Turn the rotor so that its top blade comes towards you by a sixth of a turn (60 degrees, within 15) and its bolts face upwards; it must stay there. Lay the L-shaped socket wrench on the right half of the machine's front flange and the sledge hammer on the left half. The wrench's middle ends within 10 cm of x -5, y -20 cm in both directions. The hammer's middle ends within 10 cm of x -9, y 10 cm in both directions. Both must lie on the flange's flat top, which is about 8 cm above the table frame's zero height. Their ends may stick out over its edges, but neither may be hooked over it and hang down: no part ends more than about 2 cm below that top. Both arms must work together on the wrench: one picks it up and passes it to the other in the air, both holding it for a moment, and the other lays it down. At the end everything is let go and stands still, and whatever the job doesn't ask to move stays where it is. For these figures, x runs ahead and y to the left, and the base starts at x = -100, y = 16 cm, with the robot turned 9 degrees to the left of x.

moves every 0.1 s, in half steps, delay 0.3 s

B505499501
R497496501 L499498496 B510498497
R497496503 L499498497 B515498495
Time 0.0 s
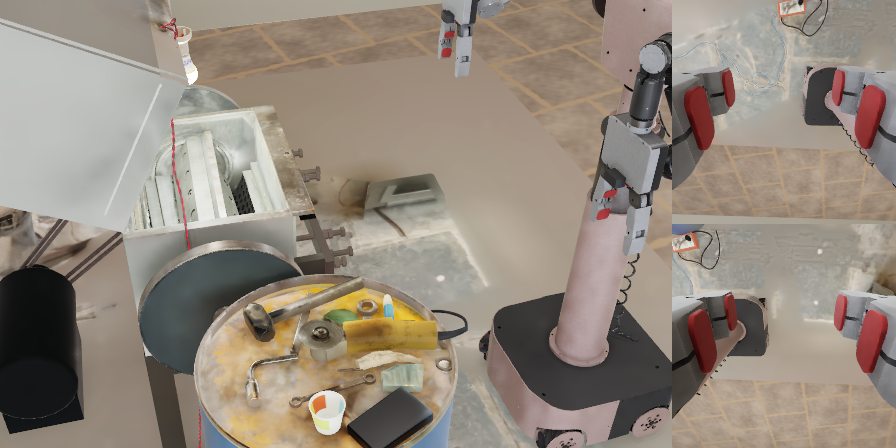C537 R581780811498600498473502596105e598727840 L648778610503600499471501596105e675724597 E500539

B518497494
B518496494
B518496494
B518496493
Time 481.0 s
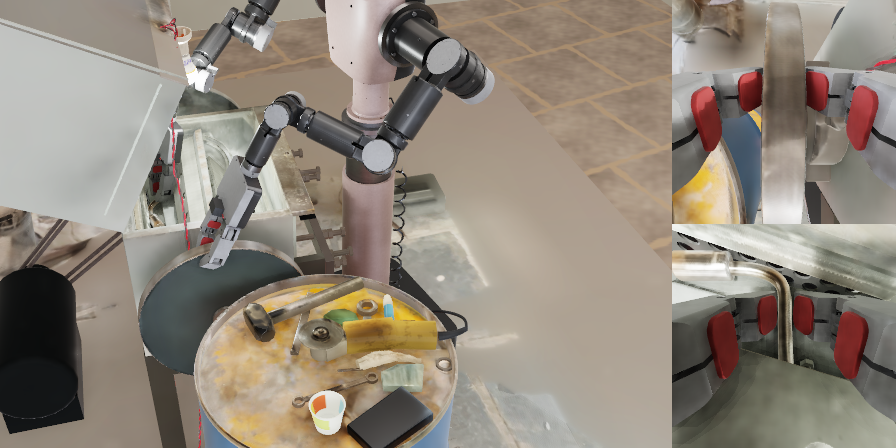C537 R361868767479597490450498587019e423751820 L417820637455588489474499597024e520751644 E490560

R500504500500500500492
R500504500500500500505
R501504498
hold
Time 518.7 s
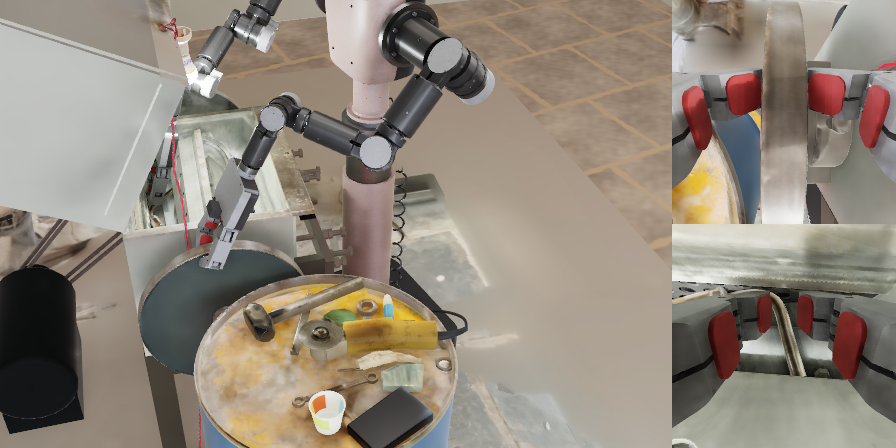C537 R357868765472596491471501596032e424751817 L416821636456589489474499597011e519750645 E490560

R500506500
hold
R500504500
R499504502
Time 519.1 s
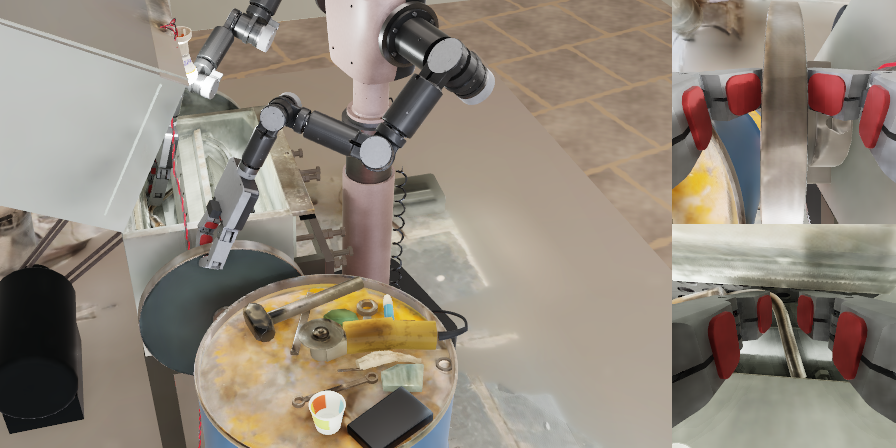C537 R357868765472596491471501596032e424750817 L416821636456589489474499597011e519750645 E490560

hold
R500504500
R500506500
hold
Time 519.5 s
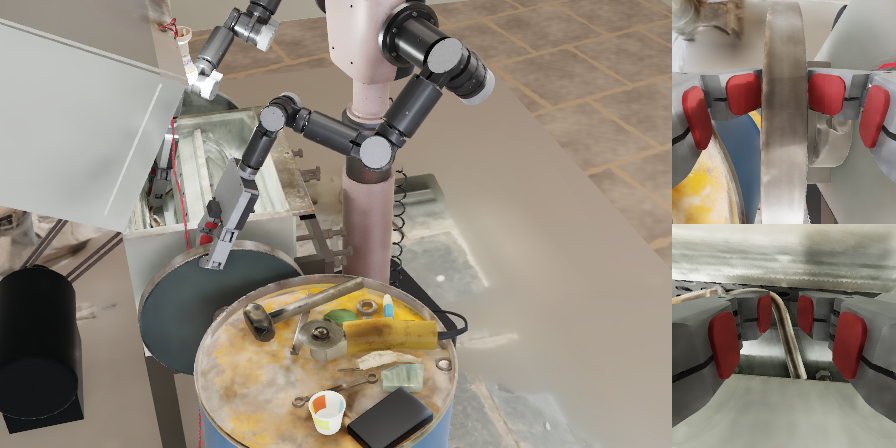C537 R357869765472596491471501596032e425749816 L416821636456589489474499597011e519750645 E490560

hold
R500504500
R500506500
R499506502
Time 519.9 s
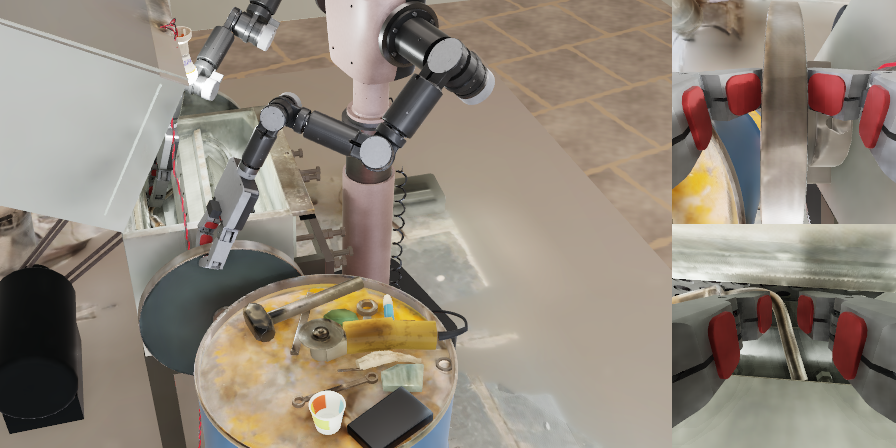C537 R357870765472596491471501596032e425749815 L416821636456589489474499597011e519750645 E490560

hold
hold
hold
hold
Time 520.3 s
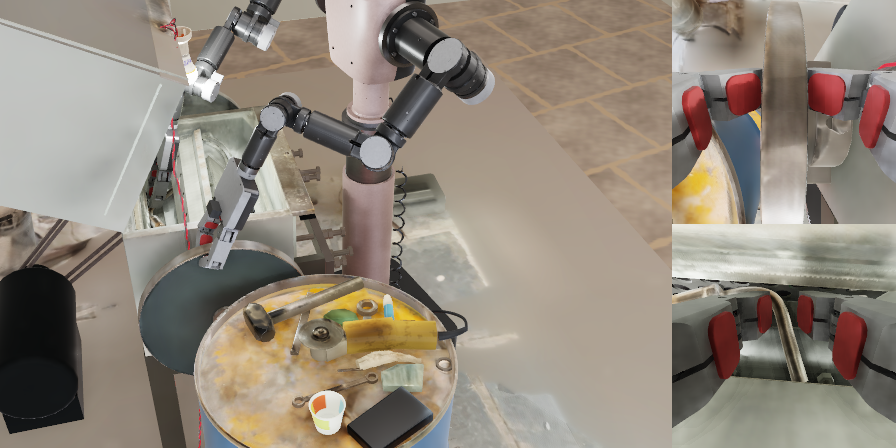C537 R357871765472596491471501596032e425748814 L416821636456589489474499597011e519750645 E490560

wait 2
R498502499500496500500
R498504499
R500504500500498500500
R498504499500496500500
R498504499500494500500
R498504499
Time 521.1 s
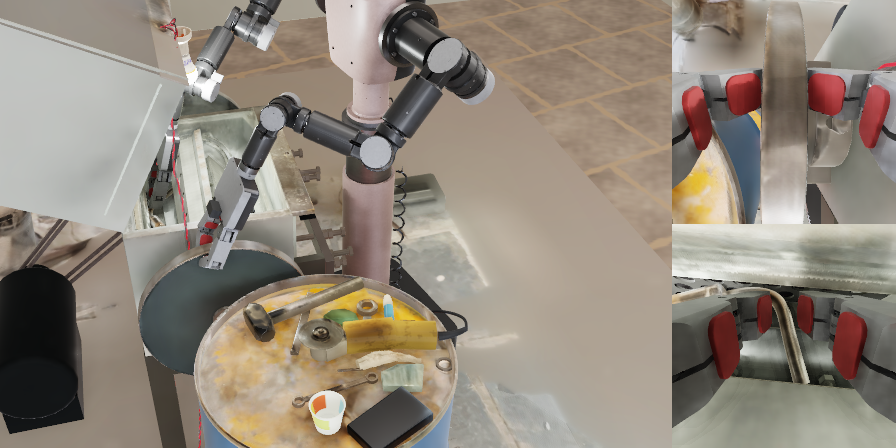C537 R357871764472595490469501595032e425748814 L416821636456589489474499597011e519750645 E490560

R498504499500496500500
R498504499
R498504499500496500500
hold
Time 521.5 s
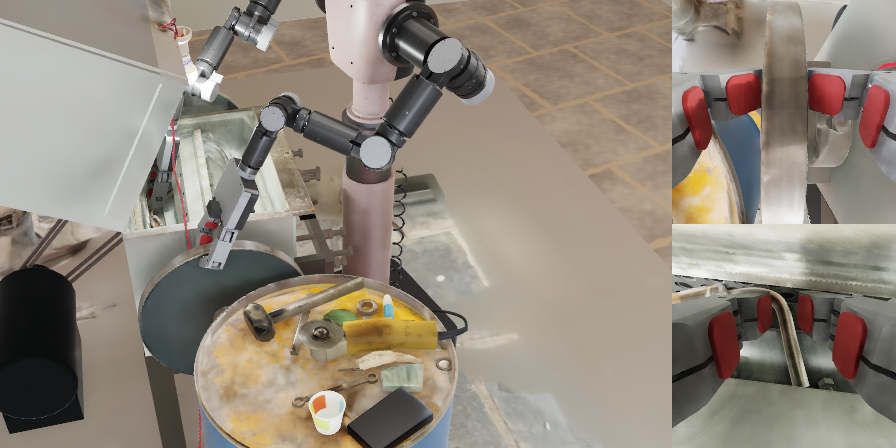C537 R357871763472595489466501594032e425748815 L416821636456589489474499597011e519750645 E490560

hold
hold
hold
R502500501500500500494
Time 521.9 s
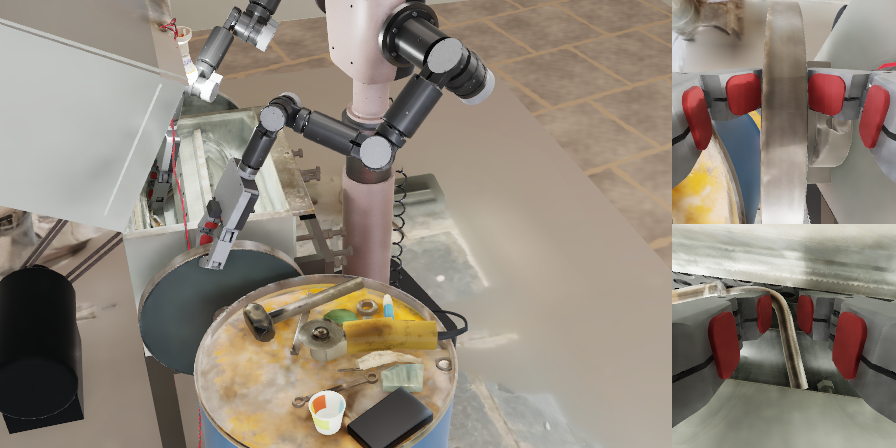C537 R357872764472595488465502594032e424748815 L416821636456589489474499597011e519750645 E490560

R503500503500500500494
R502500501500500500492
R500500500500500500493
R500500500500500500506e498514512
Re498514512
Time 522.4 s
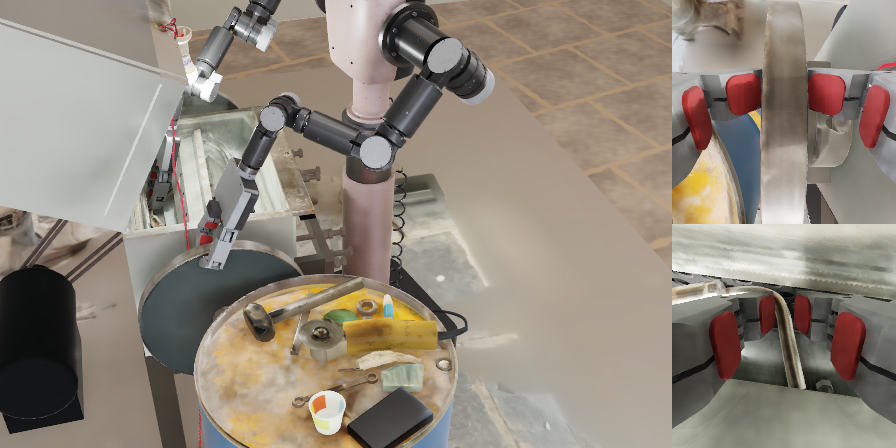C537 R357872764473595488464501593021e424748815 L416821636456589489474499597011e519750645 E490560

hold
hold
hold
hold
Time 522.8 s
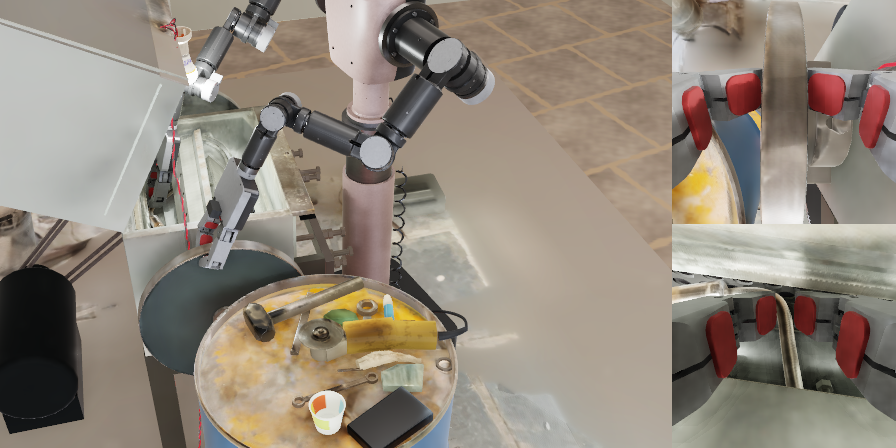C537 R357872764473595489464501593017e424749816 L416821636456589489474499597011e519750645 E490560

hold
hold
R500502500500500500496
hold
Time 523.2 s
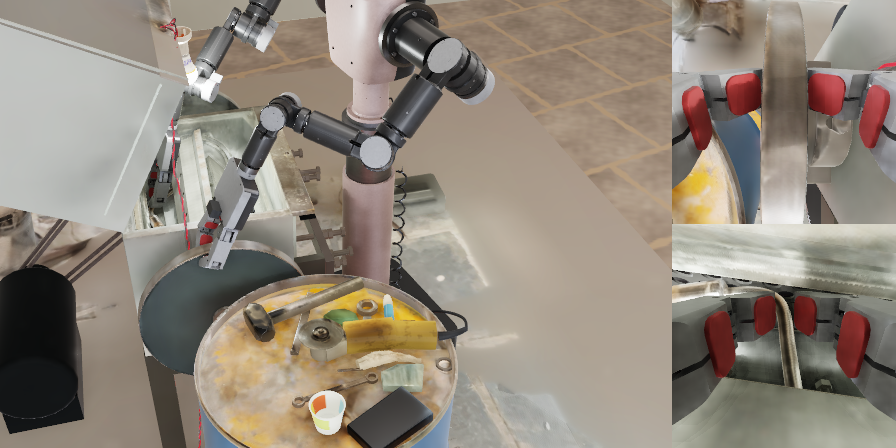C537 R357872764473595489464501593017e424749816 L416821636456589489474499597011e519750645 E490560

R500502500500500500507e499518515
Re499518515
R500504500
hold
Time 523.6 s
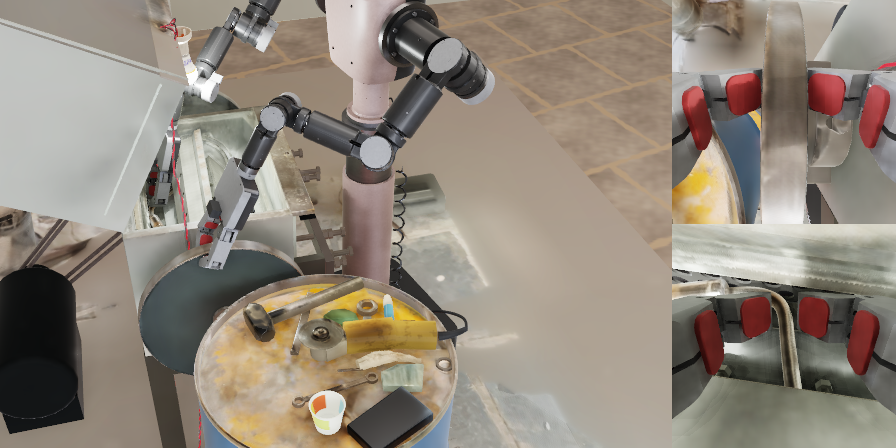C537 R357872764473595489464501593012e424750816 L416821636456589489474499597011e519750645 E490560

hold
hold
hold
hold
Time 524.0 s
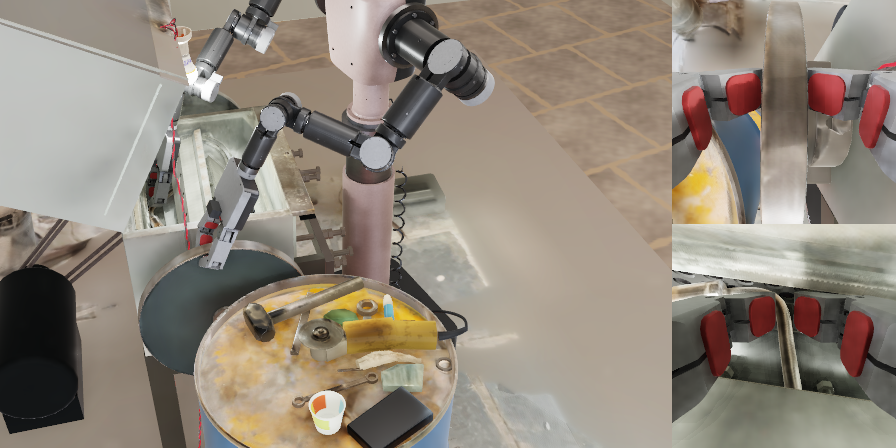C537 R357872763472595488464501593011e424751817 L416821636456589489474499597011e519750645 E490560

R500500500499498502500e497528527
R500500500499496504500e496538537
R499502502499494504500
R499502504499494504500
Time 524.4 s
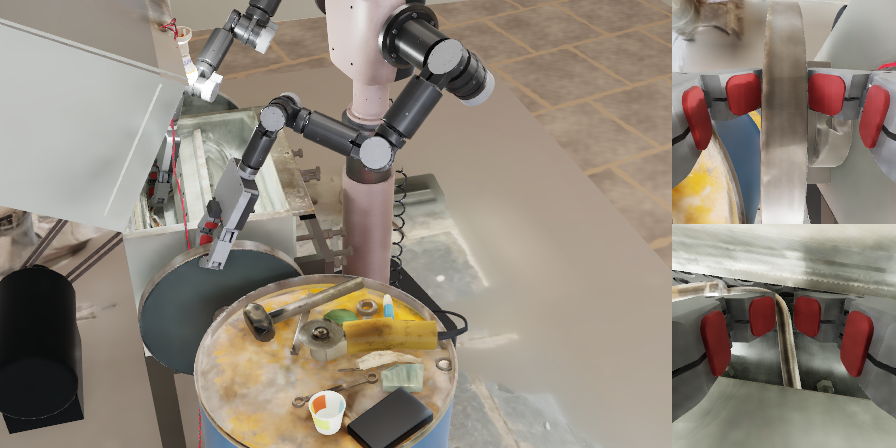C537 R357872763472595488464501593011e424752818 L416821636456589489474499597011e519750645 E490560

R499504510501494504500
R498502512501494504500
R500500500500500500500
R500500500500500500500
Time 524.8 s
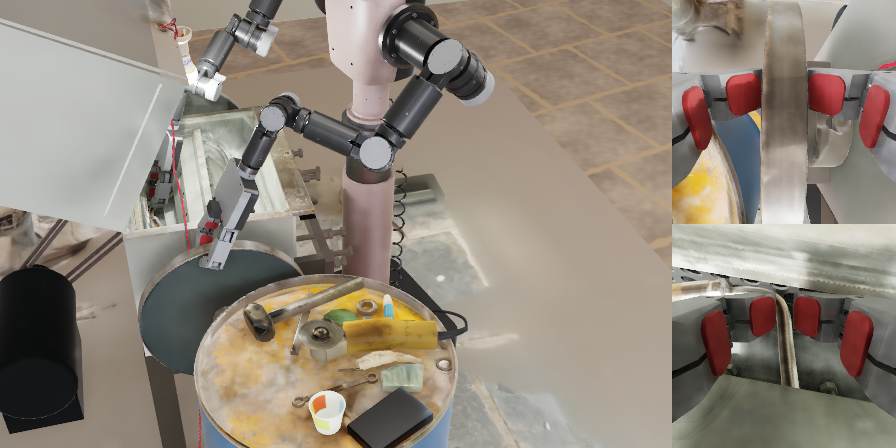C537 R358872762471595485461502592011e423757823 L416821636456589489474499597011e518750645 E490560

R498498506
R498504512
R501504511
R501502509
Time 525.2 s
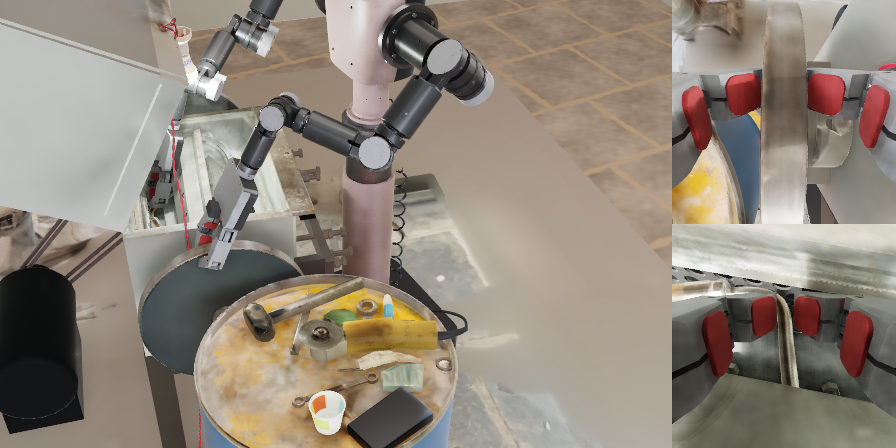C537 R358872762471594484461503592011e423758824 L416821636456589489474499597011e518750645 E490560

R499502510
R499502510
R499502508
R500502506
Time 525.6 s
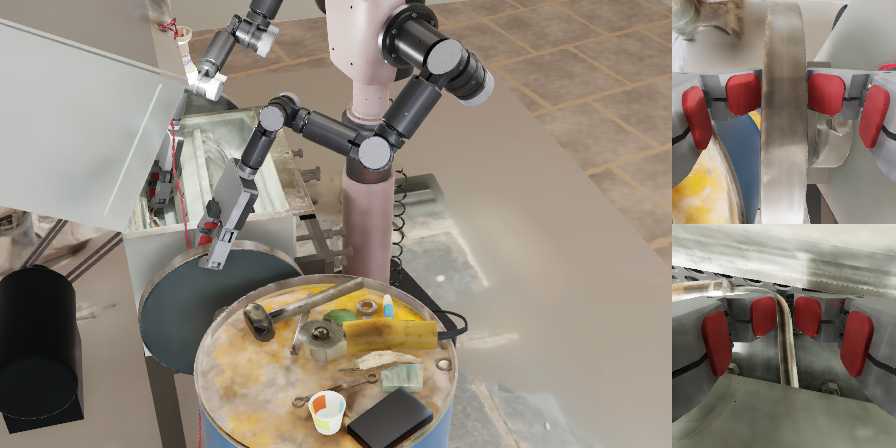C537 R358871762471594484460503592011e423758825 L416821636456589489474499597011e518750645 E490560

R501502504
R499502504
hold
hold
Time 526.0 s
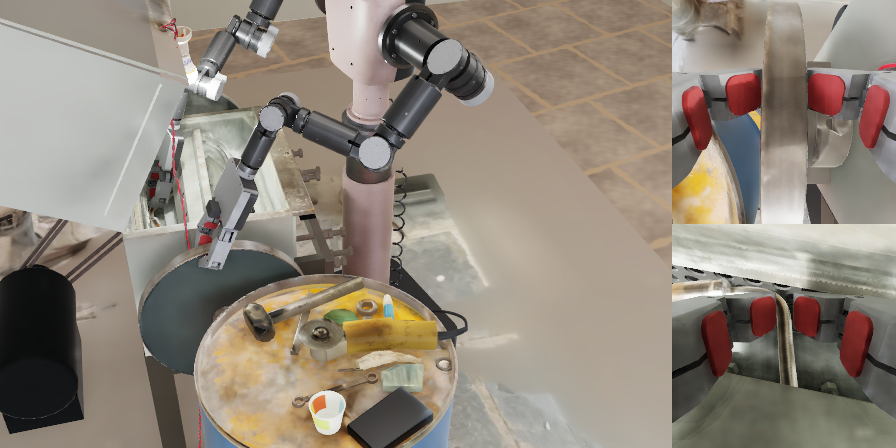C537 R358871762471594484460503592011e423759826 L416821636456589489474499597011e518750645 E490560

R502502501500500500518
R502502501499500502518
R501500503499500502505
R502502505
R502502501499500502500
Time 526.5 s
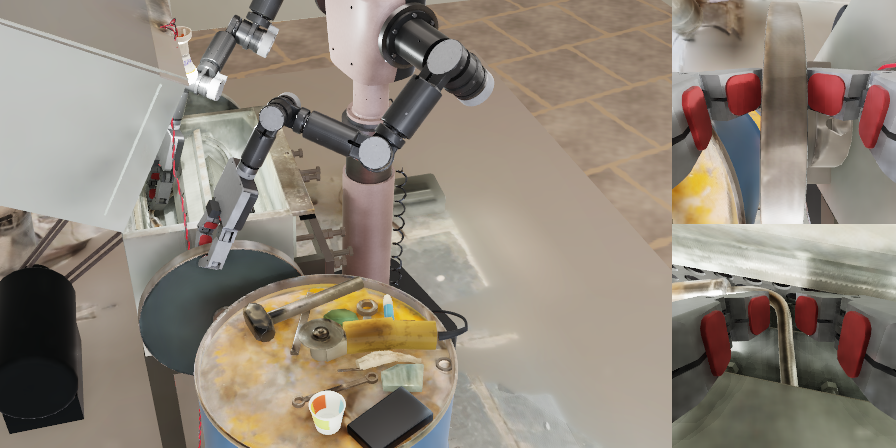C537 R358871762471594484460503592021e423759826 L416821636456589489474499597011e518750645 E490560

hold
R504502501
R504502501499500504500
hold
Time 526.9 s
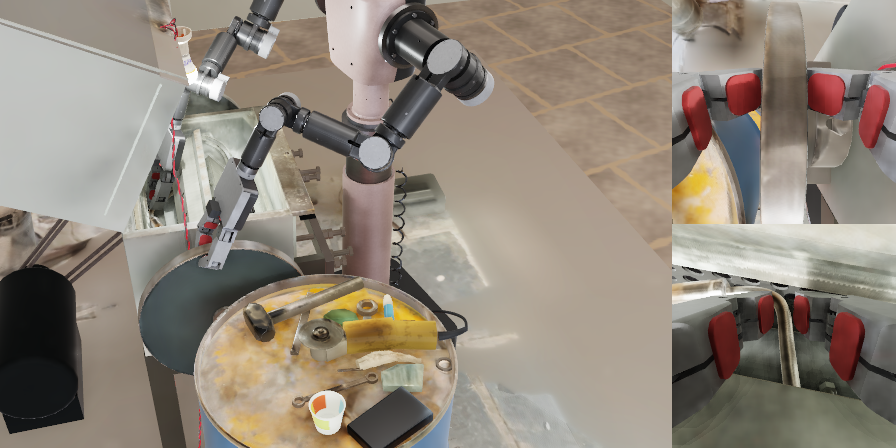C537 R358871762469594484460503592026e423761828 L416821636456589489474499597011e518750645 E490560

hold
hold
hold
R500500500500500500487
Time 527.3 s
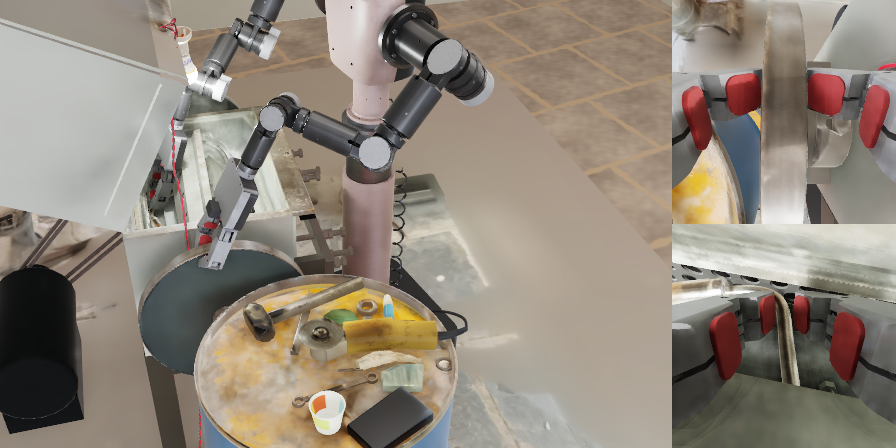C537 R358872763468593483460503592025e424763829 L416821636456589489474499597011e518750645 E490560

R500502500500500500487
hold
R500500500500500500505
hold
